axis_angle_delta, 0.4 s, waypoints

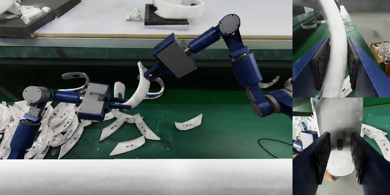R 518 -13 317, 6 73 -68, -1 -68 -73, 24. L 425 76 242, -1 -98 -20, -100 1 -3, 19. Base. Head 0 51. Camera 116 1 676, 62 0 -78, 0 -100 0

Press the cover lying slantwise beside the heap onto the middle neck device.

right position: 0.9 0.3 -0.4; rotation: -0.19 0.85 0.48 0.2; gripper: 2.2
left position: 0.2 0.1 0.1; rotation: -0.09 -0.99 0.08 0.3; gripper: 0.0
base: 0.0 0.0 0.0
